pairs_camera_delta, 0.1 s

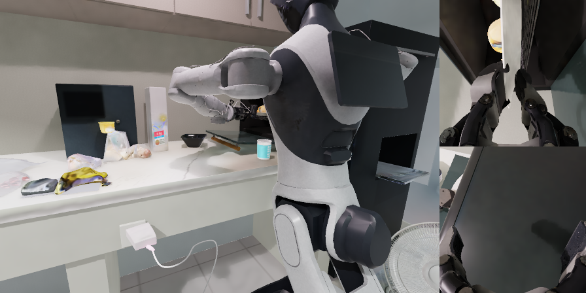R 415 -408 1232, -53 43 73, 77 -14 63, 120. L 176 -193 1233, 76 -11 65, -3 98 20, 7. Camera 279, 0 -98 -22

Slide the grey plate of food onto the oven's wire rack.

L: position x=+27 y=-5 z=+21 rotation rx=+0.2 ry=+1.0 rz=-0.3 grip=-7
